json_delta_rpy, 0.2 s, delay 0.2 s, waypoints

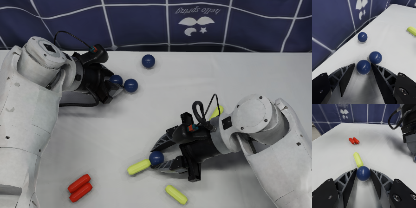R 402 3 21, -7 78 -62, 100 9 0, 35. L 601 114 18, 37 -52 -77, -81 -58 0, 44. Camera 104 6 815, 48 1 -88, 1 -100 0

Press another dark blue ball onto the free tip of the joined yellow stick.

{"right": {"position": {"x": 0.2, "y": -0.1, "z": 0.4}, "rotation": {"roll": 0.3, "pitch": 0.1, "yaw": 0.0}, "grip": 0.26}, "left": {"position": {"x": 0.1, "y": -0.9, "z": 7.4}, "rotation": {"roll": -0.1, "pitch": -0.1, "yaw": 0.1}, "grip": 0.25}}
